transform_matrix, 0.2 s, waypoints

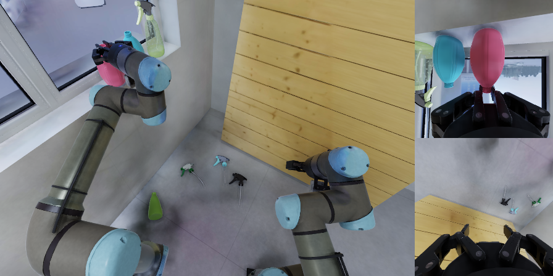R 374 -359 420, 46 1 -89, 0 100 1, 88. L 484 392 769, 54 84 -10, -84 54 -2, 23. Camera -95 -70 1099, 62 11 -77, 19 -98 1
right matrix: -0.887 -0.004 0.463 0.374 0.000 1.000 0.007 -0.359 -0.463 0.006 -0.887 0.420; gripper: 0.088
left matrix: -0.040 -0.842 0.538 0.484 -0.094 0.539 0.837 0.392 -0.995 -0.017 -0.101 0.769; gripper: 0.023

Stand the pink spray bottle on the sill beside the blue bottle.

left matrix: -0.039 -0.842 0.538 0.484 -0.095 0.539 0.837 0.392 -0.995 -0.019 -0.101 0.769; gripper: 0.046
